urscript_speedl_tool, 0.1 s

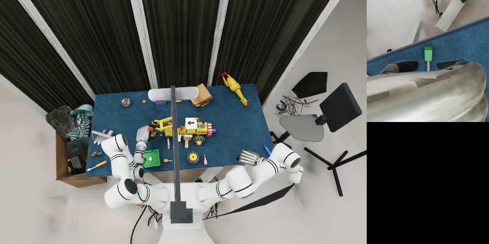R 371 1287 402, 6 98 18, -96 1 28, 31, tips -6 89 124, -20 116 148, -18 82 83, -33 77 73, -53 77 67. L -173 1239 555, 70 62 36, -33 -17 93, 8, tips -6 98 129, 14 106 155, 19 77 104, 39 77 99, 54 76 80. Camera 1356, 0 89 45, 100 0 0

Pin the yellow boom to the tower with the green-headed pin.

speedl(in_tool([0.000, 0.000, 0.000, 0.00, 0.00, 0.00]), a=5) # right
rq_move(159) # right
set_thumb([0.000, 0.000, 0.000]) # right
set_index([0.000, 0.000, 0.000]) # right
set_middle([0.000, 0.000, 0.000]) # right
set_ring([0.000, 0.000, 0.000]) # right
set_little([0.000, 0.000, 0.000]) # right
speedl(in_tool([0.026, 0.000, 0.019, 0.10, -0.05, 0.08]), a=5) # left
rq_move(255) # left
set_thumb([0.000, 0.000, 0.000]) # left
set_index([0.000, 0.000, 0.000]) # left
set_middle([0.000, 0.000, 0.000]) # left
set_ring([0.000, 0.000, 0.000]) # left
set_little([0.000, 0.000, 0.000]) # left
